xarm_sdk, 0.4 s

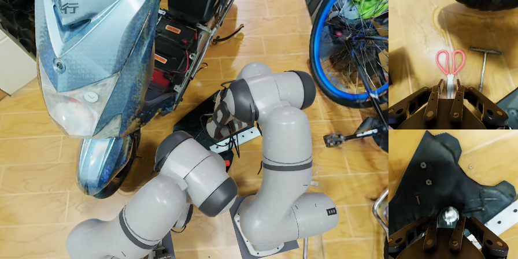R 469 -236 21, 0 -1 -100, -52 -86 1, 46. L 183 99 22, 12 25 -96, 91 -42 0, 40. Camera 87 -4 1212, 30 -7 -95, -23 -97 0
right.set_servo_cartesian([469.0, -236.2, 21.1, 179.3, -0.6, -31.1])
right.set_gripper_position(444)
left.set_servo_cartesian([182.6, 98.8, 22.3, 179.9, -16.0, 65.1])
left.set_gripper_position(385)

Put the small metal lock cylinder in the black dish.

right.set_servo_cartesian([450.4, -233.9, 65.7, 179.3, -0.3, -29.5])
right.set_gripper_position(57)
left.set_servo_cartesian([179.9, 97.4, 54.4, 180.6, -15.2, 65.7])
left.set_gripper_position(388)
